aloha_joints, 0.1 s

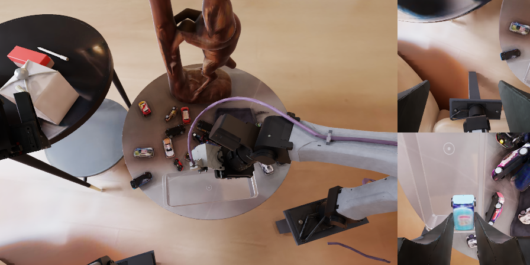R joints 51 87 61 -46 -10 -27, 177 -69 88, 6 34 -94, 98 -17 0, 25. L joints 12 85 112 -87 4 10, 274 359 319, 49 2 -87, 1 -100 -1, 87. Camera 20 75 738, 42 -11 -90, -27 -96 0
[0.201, 1.484, 1.947, -1.523, 0.078, 0.173, 1.00, 0.895, 1.526, 1.061, -0.798, -0.168, -0.474, 0.29]

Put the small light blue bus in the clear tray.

[0.201, 1.484, 1.947, -1.523, 0.078, 0.173, 1.00, 0.896, 1.531, 1.051, -0.784, -0.166, -0.473, 0.00]
